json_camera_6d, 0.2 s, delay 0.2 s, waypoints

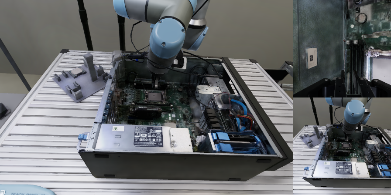R 34 -80 639, -5 21 98, -6 97 -22, 20. Camera 476, 6 -70 -71
{"arm": {"position": [0.034, -0.080, 0.639], "rotation": [0.997, 0.068, 0.035, -0.059, 0.974, -0.217], "gripper": 0.020}}

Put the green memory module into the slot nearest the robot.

{"arm": {"position": [0.029, -0.091, 0.584], "rotation": [0.997, 0.069, 0.037, -0.059, 0.975, -0.216], "gripper": 0.020}}
